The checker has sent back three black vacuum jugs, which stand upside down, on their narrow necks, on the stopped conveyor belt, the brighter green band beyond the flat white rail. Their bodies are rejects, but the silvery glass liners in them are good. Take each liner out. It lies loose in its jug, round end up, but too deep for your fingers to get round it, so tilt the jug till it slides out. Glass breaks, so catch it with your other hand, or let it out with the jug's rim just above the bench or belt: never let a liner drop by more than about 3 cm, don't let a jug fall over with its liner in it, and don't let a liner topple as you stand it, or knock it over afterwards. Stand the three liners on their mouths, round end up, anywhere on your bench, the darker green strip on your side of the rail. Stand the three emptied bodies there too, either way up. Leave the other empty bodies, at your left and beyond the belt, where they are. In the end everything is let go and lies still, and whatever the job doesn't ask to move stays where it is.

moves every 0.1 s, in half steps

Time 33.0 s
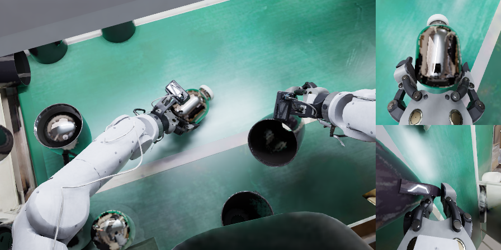C570 R569717347457575550514451586011e611605273 L496748350554565553571498430108e437654262

R526566379456498536491 L497444444466488508490e432426500
R524570381456500536491 L497436434459482512490e440426495
R516574383456500536491 L504432418454480510490
R512576381454498536491 L503436408453482512490
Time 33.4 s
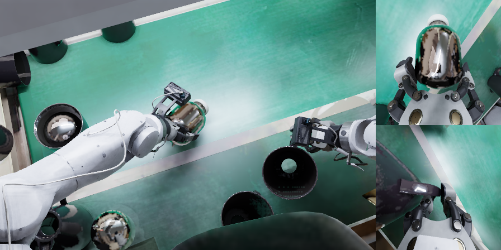C570 R572730324435572525520485597011e621614271 L494738334540585535581485444107e427640262

R506572384458498534491 L497446396453482514490
R504568388462498530491 L496450390453482516490
R499558404469498524491 L496456378451484517490e482472491
R502550422477498517491 L498460376453484516490e486484493
